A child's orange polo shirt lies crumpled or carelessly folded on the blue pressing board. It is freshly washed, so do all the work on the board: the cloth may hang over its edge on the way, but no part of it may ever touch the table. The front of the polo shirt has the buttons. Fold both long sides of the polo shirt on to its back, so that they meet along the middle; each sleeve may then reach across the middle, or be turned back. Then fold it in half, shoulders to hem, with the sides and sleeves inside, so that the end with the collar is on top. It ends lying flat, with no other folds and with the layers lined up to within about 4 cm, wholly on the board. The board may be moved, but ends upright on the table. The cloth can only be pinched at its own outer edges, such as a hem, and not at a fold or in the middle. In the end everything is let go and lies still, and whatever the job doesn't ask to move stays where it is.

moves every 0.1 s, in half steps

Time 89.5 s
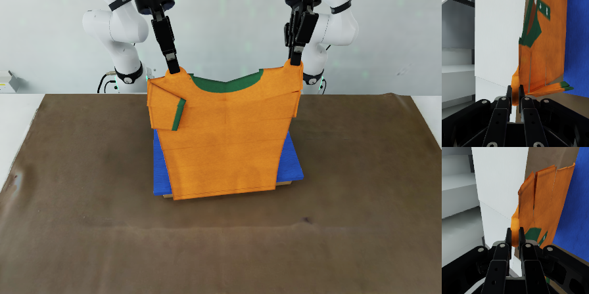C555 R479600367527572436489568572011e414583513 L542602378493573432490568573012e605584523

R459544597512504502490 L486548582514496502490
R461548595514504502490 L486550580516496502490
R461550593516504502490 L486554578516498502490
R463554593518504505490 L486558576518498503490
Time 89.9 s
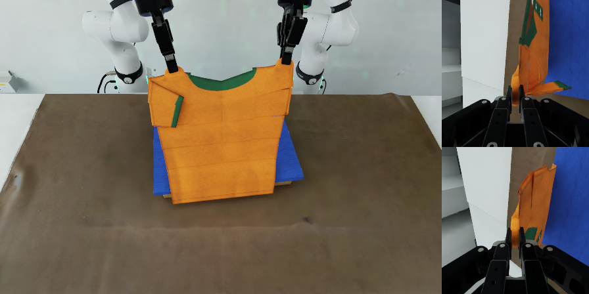C555 R477607376526576441488563577011e414584521 L541608387493577437490563577012e606585528

R465558593518504503490 L486562578518496503490
R467562593518502503490 L486566578520496503490
R467564593520502503490 L486570578520496505490
R468554583516502502490 L488560570518498503490
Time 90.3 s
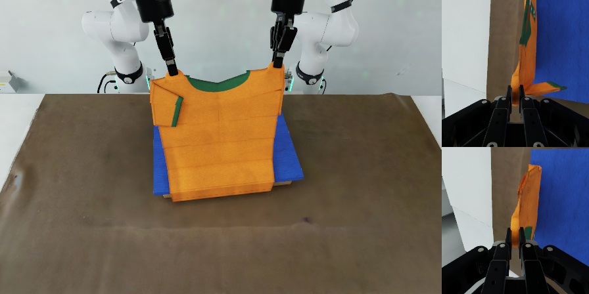C555 R475618387524583449487554583011e413585528 L538620397491583445489554584012e608586533

R470554583516502502490 L488560568518498503490
R469558585518502503490 L488562572518496503490
R472554583518502501490 L488558568518496503490
R471556585518502501490 L488560570518496503490
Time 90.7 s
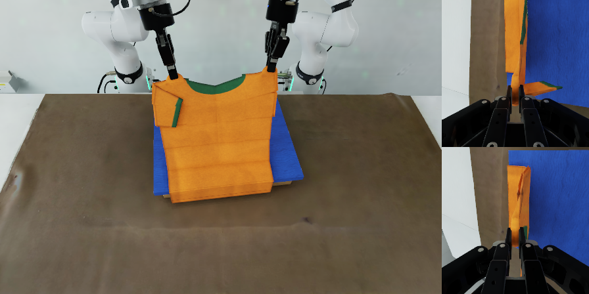C555 R473628395522588457486546588011e412587532 L537630406490588453488546588012e610586535

R471558587518502501490 L490562572518498503490
R472552583516502500490 L490556568516498502490
R473554585516502500490 L490558570516496502490
R473556587516502500490 L492560574516496502490
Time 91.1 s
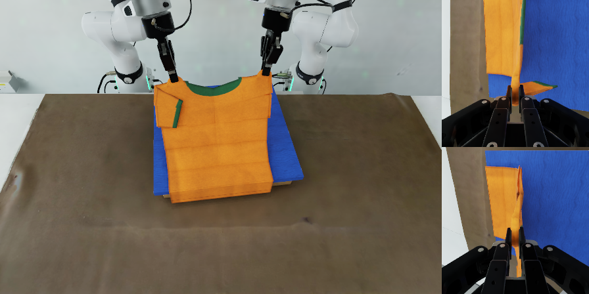C555 R471638403521591465486538591011e411588536 L535640414489591461488538592012e612587537

R475552583514502500490 L492556570516496502490
R475554585514502500490 L492558572516498502490
R477556587516502500490 L492560572516498502490
R477552583514502500490 L494554568514498502490
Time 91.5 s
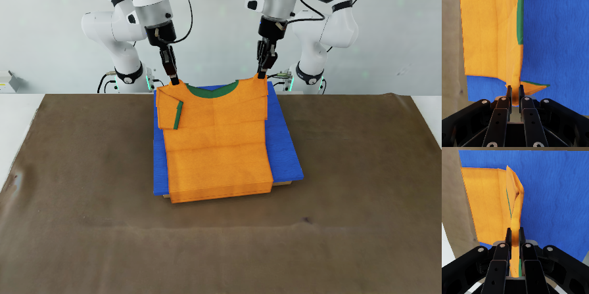C555 R470649412519594473485530594011e410589540 L534651422488594469487529595012e614588539

R483554586514502498490 L496556570514498500490
R487556586514504498490 L498558570514496502490
R490552582512504498490 L500552566512496502490
R493554584512504500490 L502554566510498502490
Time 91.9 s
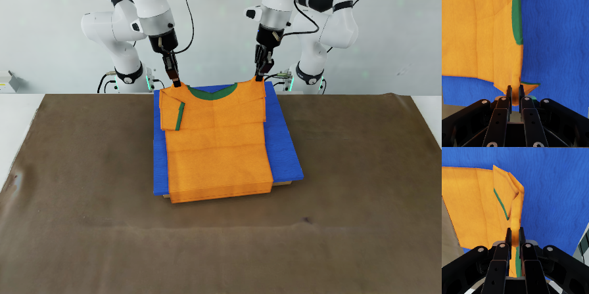C555 R470659421519596480484523596011e408591543 L534661431488597477487521597011e616589541

R495556586512504500490 L502556566510498502490
R496552580510504500490 L500550562508498502490
R500554582510506500490 L504552562508498502490
R504554582512508500490 L506550564510498504490
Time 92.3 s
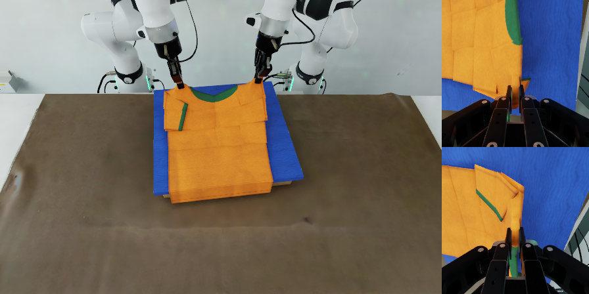C555 R471669430518597487483516597011e407592545 L535671439487598483487515598011e618590543

R506548576510508500490 L506546560508498504490
R510550576510508502490 L510544560508498504490
R514552576508508500490 L514544562508498504490
R514548570508508500490 L514540558508498504490
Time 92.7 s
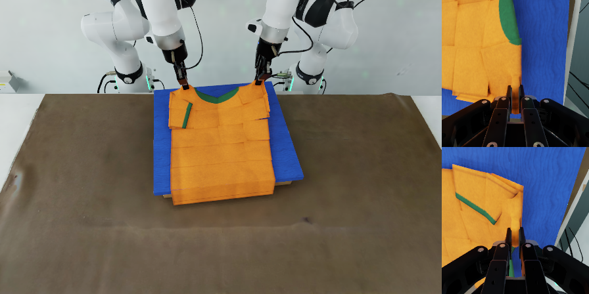C555 R474679439517598494483509598011e407592546 L537680447487598489486509599011e621591545

R514546562508506500490 L512536552508498504490
R512540554508506500490 L511530546508498504490
R511534546506506500490 L507526540508500504490
R511528540506508500490 L503520534508500504490
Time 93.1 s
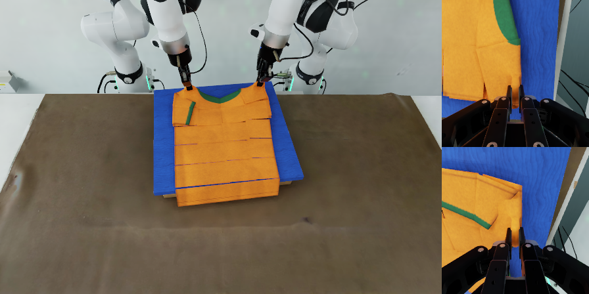C555 R476686446516599498483505598011e406593547 L540687453486599494485504599011e624593547

R511524534506508498490 L501514530506500504490
R511518528506506498490 L497506524
R511516524506506498490 L497502520
R511514524506506498490 L495500520502502502490
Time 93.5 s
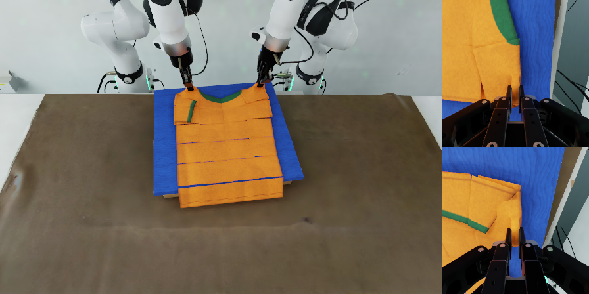C555 R476689448515599499483503599011e406593547 L541690455486599496484501599011e624593547

R513516524506506498490 L495502520
R513518524506506498490 L495502520502502504490
R513518526506506500490 L493504520
R511514522506506500490 L493500518
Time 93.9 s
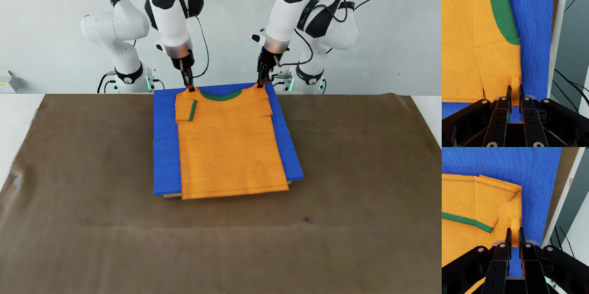C555 R477691449515599501484502599011e406592547 L541692457485599498484500599011e625593547

R509508518504506498490 L494494514
R508504514504506498490 L494490510
R508500514502506498490 L494486508
R508500514 L492486508
